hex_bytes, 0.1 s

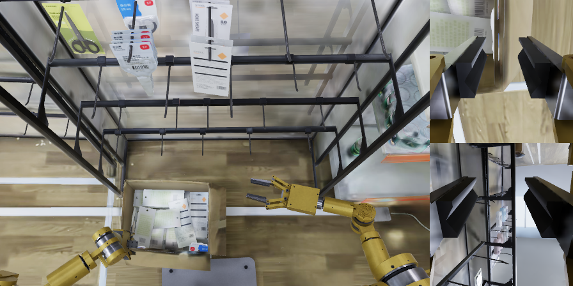R 113 1289 306, -94 20 26, -27 -2 -96, 44. L -352 1581 131, 5 100 -2, -8 -2 -100, 30. Camera 1909, -1 94 35, 100 1 0

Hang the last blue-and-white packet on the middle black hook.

80080080080080080082080580980F800800800FFF
